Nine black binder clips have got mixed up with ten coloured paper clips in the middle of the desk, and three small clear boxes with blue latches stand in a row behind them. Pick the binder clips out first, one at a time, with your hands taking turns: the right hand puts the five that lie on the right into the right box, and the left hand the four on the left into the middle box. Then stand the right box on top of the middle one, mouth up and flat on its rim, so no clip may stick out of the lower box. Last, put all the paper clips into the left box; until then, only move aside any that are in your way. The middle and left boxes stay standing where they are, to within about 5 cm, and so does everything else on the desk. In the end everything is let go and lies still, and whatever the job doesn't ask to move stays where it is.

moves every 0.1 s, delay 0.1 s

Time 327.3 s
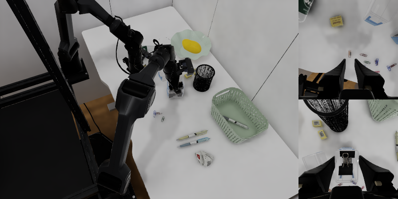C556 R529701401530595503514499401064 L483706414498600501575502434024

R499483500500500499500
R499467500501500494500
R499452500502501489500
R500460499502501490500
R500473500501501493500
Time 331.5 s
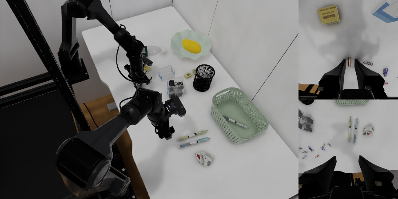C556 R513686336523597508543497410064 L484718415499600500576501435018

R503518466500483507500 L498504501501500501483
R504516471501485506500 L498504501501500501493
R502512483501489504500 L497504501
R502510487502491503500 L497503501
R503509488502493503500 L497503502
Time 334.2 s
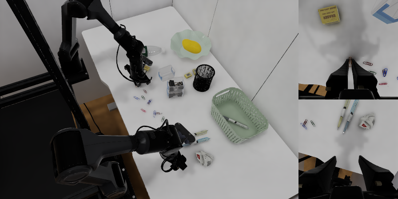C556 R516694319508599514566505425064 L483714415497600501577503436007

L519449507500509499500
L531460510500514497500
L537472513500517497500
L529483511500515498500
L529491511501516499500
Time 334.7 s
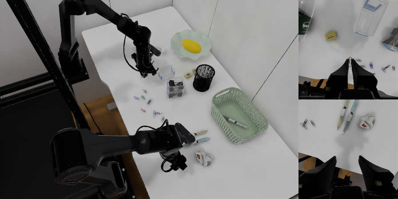C556 R516694319508599514566505425064 L495703419500600501564500423007

L532493512501517499500
L527494509501514499500
L528494510501515499500
L528495510501514499500
L528495510500514499500
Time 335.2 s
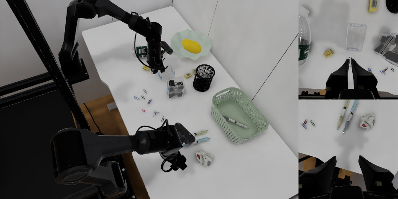C556 R516694319508599514566505425064 L508703423501600501548500412007

L518495506500510499500
L515495506500508499500
L514495505500507499500
L514495503500507499500
L512495503500507499500
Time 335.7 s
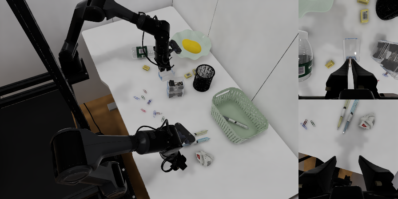C556 R516694319508599514566505425064 L513703426502600502539500408007

L511495502500506499500
L510494502500505499500
L510494502500505499500
L509494502500505499500
L508495502500504499500
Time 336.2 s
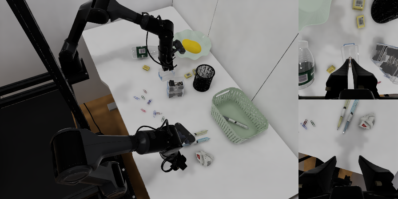C556 R516694319508599514566505425064 L518703427503600502532501405007

L505495501
L503494500
L502494499
L502494499
L502494499
L501494499
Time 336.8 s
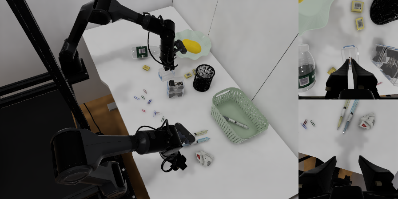C556 R516694319508599514566505425064 L518703428503600502531501405007

L501495499
L501496500
L501497500
L500498500
hold
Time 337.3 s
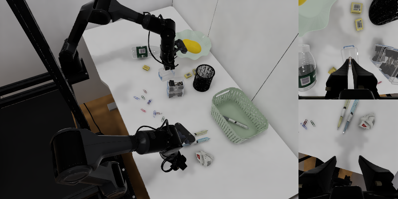C556 R516694319508599514566505425064 L519703428503600502531501405007

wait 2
L501498499
L501498498500501500500
L501503499
L501508499
L501514500
L500520500
L500523500
L500523500
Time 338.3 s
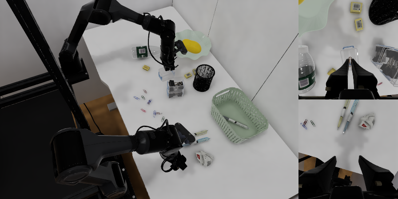C556 R516694319508599514566505425064 L519706428504600501530500405007

L500517500500500501514
L500511500500500500506
L499508500
L499507500
L499506500
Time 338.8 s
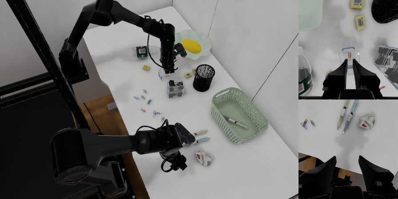C556 R516694319508599514566505425064 L519708428504600501530500405014

L500505500
L499505500
L499504500
L499503500
L498484499500502501500
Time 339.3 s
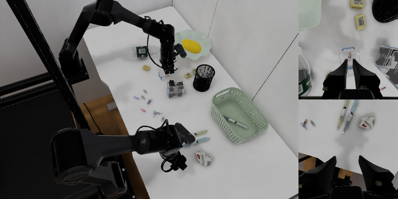C556 R516694319508599514566505425064 L519709428504600501530500405014

L496465498500504501500
L492466493501512501500
L488472489501519500500
L485482485501524499500
L482490483502526500500
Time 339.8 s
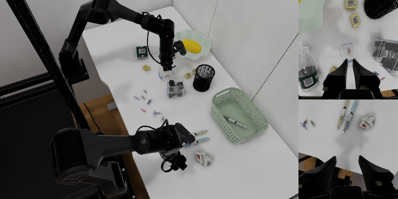C556 R516694319508599514566505425064 L515702426502600501514501401014

L482493483502526500506
L484493484502526499506
L485494485501526499500
L485495485501526499500
L485496485502526499500
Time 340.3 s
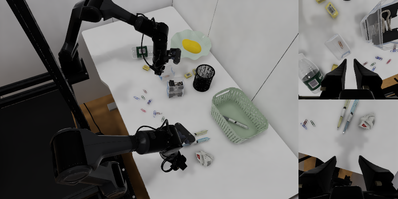C556 R516694319508599514566505425064 L507702419500600501475501403019

L485497485502526499500
L485498484501526499500
L485499485501526498500
L485500486501526498500
L485501486502527498500
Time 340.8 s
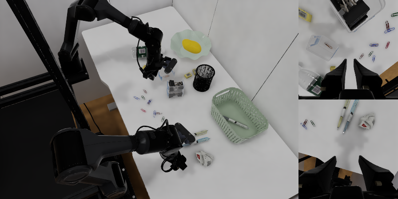C556 R516694319508599514566505425064 L500703413499600501446500416019

L486501487502525499500
L488501488501522499500
L491500490501518498500
L495497494501512498500
L496496495501510498500
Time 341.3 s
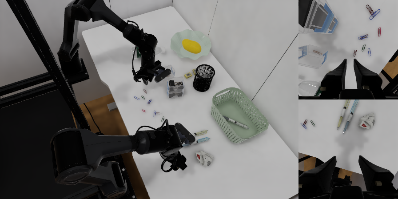C556 R516694319508599514566505425064 L495706408498600502425500434019

L496496495501510498500
L495497495501511498500
L495498494500511499500
L495498494500511499500
L496497495500509498500
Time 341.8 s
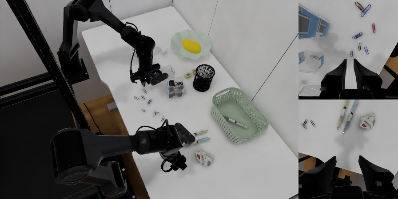C556 R516694319508599514566505425064 L493707407498600502417500444019

L498496497501506498500
L500495498501503498500
L501495499
L501495499
L501495499
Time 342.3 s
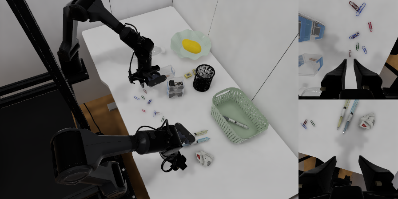C556 R516694319508599514566505425064 L492707406499600502415500447019

L501495500
L500497500
hold
hold
hold
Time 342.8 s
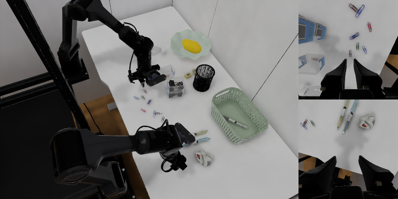C556 R516694319508599514566505425064 L492706406500600502414501448019

hold
L500510498
L500519497
L501523496500501501500
L501524497
L500522498
L499519499
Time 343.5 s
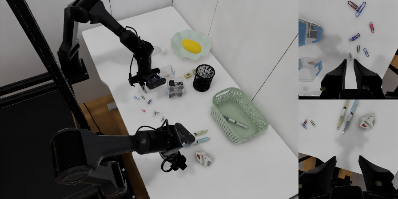C556 R516694319508599514566505425064 L493712405500600502414501449019

L499517500
L499515500
L499514500
L499514500
L499514501
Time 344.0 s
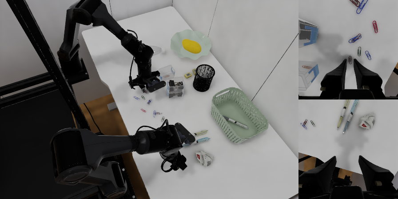C556 R516694319508599514566505425064 L493716405501600502414501449019

L499512501
L499509501
L499507501
L499506501
L499507501
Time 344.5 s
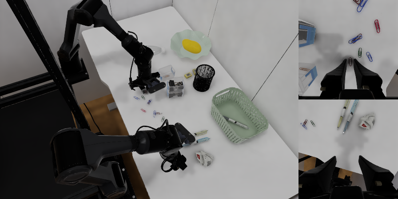C556 R516694319508599514566505425064 L493717405500600502414501449019

L499505501
L500503501
L500503501500500500487
L500503501500500500487
L500503501
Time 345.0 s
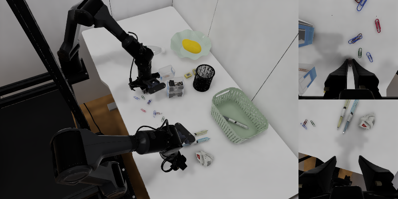C556 R516694319508599514566505425064 L493718404500600502414501449007

L500503501
L500503501
L500503501
L500503500500500500505
L499503500
L499503500
L500503501
L500503501
L500503501
L500502500
L499503500
L499486500
L499470501
L505458506500498500500
L512447510499497499500
L523456517499495497500
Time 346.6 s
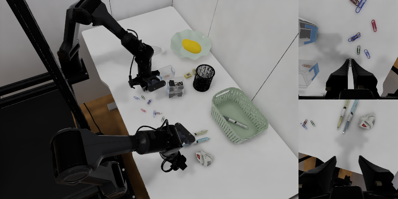C556 R516694319508599514566505425064 L494710406499600503414501448007

L528468524499494497500
L527478523499494498500
L528485524499494498500
L528490525499493499500
L526491522499494499500
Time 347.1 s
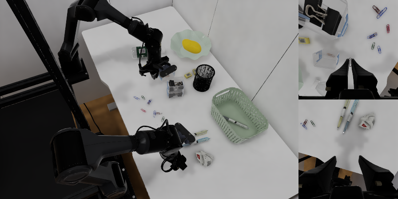C556 R516694319508599514566505425064 L507703418503600503421504439007

L527492523499494499500
L529493524498493498500
L526493522498494499500
L519493516498495499500
L513493510498497499500
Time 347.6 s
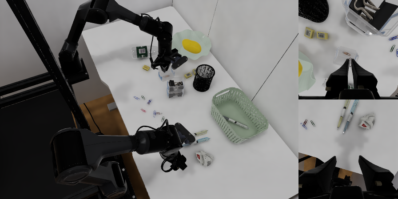C556 R516694319508599514566505425064 L517704427505600503426506433007

L507497502
L503501498
L502506497
L501510497
L501513497
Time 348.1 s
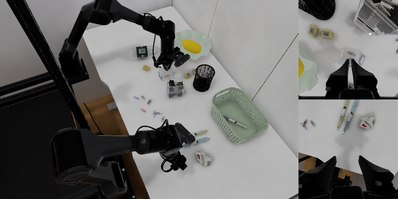C556 R516694319508599514566505425064 L519708429505600503427506432007

L500513497
L500504497499500500514
L501498497499500499506
L501495498
L501494498
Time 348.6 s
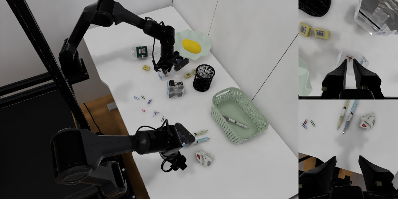C556 R516694319508599514566505425064 L518711428504600503427505432014

L500494498
L500494498
L500494498
L500495498
L500495498
L498476497499499500500
L495458495
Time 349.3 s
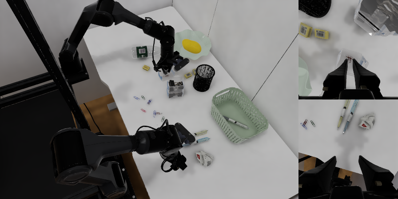C556 R516694319508599514566505425064 L518710428505600502427505432013

L485464485499496501500
L476477476499493501500
L469492469499491501500
L475500476500493502500
L477501477500493501500
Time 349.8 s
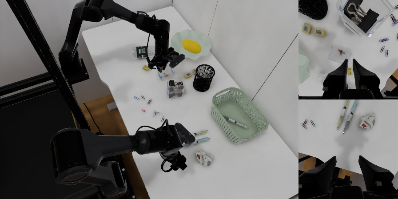C556 R516694319508599514566505425064 L509700420502600502432502427013

L476501475500492500500
L471502472500491500500
L479502478500493499500
L479504479500493499509
L477506477500492500509
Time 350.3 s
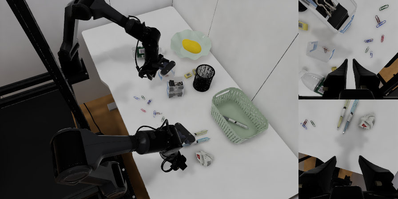C556 R516694319508599514566505425064 L497701410500600501440501420019

L474507474500491500505
L479506478501493500500
L483505482501494499500
L486505484501494499500
L487505486500495499500
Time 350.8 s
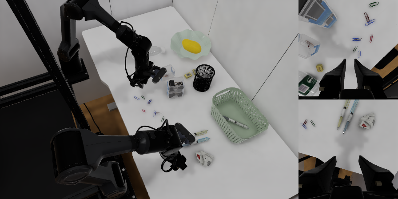C556 R516694319508599514566505425064 L488703401498600502448500414022

L489505488500496499500
L491504491501497499500
L493503492
L495502493501498499500
L496502494
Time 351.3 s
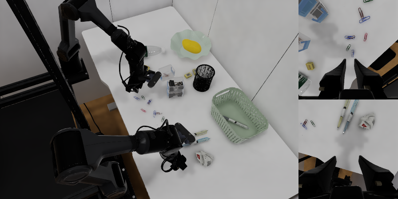C556 R516694319508599514566505425064 L484705397498600502451500413022

L496502494500498499500
L495502495
L497502496
L499501497
hold
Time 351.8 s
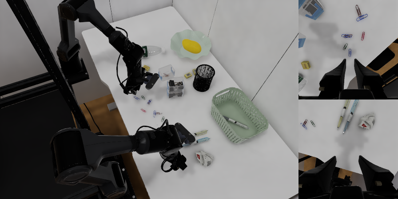C556 R516694319508599514566505425064 L482705396498600502453500412022

hold
hold
L501511499
L501519499
L501523500501500499500
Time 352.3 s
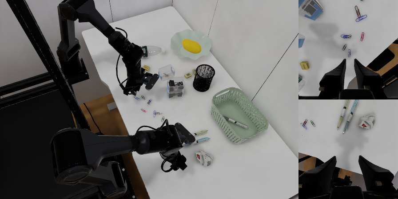C556 R516694319508599514566505425064 L482707395499600501453500412022

L500523501
L500521501
L500519501
L500517501
L500515501
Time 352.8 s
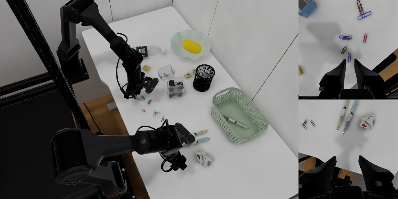C556 R516694319508599514566505425064 L482713395500600501454501411022

L499514502
L499514502
L499514502
L499511502
L499508502
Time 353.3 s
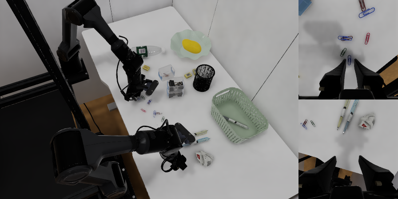C556 R516694319508599514566505425064 L482717395500600501453501412022

L499507502
L499506502
L499505502
L499503501
L499502501
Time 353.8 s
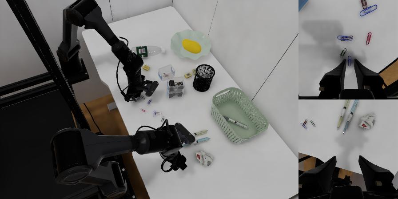C556 R516694319508599514566505425064 L482718395500600502453501412022

L500502501501500500484
L499503501501500500484
L499503501501500500495
L499503502
L499502501
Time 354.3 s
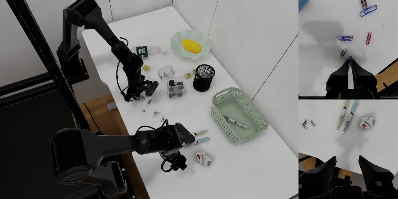C556 R516694319508599514566505425064 L482718395500600502453502412007

L499502501
L499502501500500501505
L499502501
L499502502
L499502502
L499502501
L499502502
L499502502
L499502501
L499484501
L499465501
L509454510500505500500
L521448516500509498500
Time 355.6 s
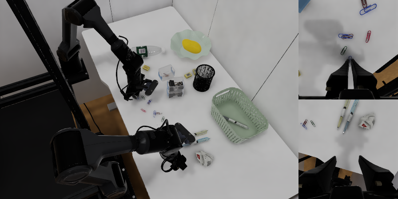C556 R516694319508599514566505425064 L482712396498600503452502412007

L529461523499514497500
L531475527499516497500
L530484526500516498500
L530488526500516498500
L531491526500516498500
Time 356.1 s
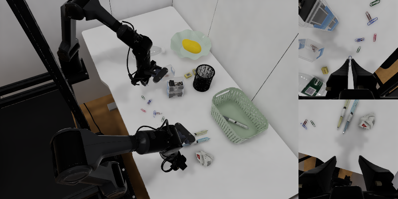C556 R516694319508599514566505425064 L495703407502600503436504423007

L529492525500516499500
L530493526500516499500
L531494527500516499500
L529494525500515498500
L529495525500516498500
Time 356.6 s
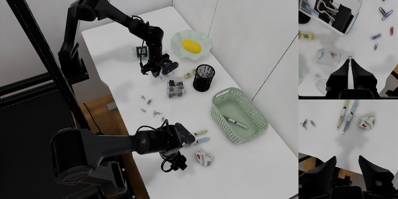C556 R516694319508599514566505425064 L507703419504600503421505439007

L530495526500516499500
L529495523500516499500
L521495517500512499500
L515495511499509499500
L508499504499505500500
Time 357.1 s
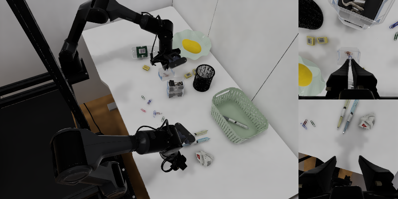C556 R516694319508599514566505425064 L518703429506600503411507455007

L504503500
L502508498
L502512498
L502512498
L502512498
